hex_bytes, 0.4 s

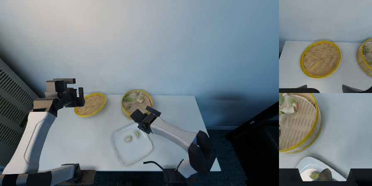R 55 778 336, 14 84 52, 88 14 -46, 29. L -341 595 408, -2 67 75, 100 -1 3, 74. Camera 893, 2 77 63, 100 -3 0

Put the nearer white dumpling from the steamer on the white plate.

56692A7899517A7659B1080080080080080080000E
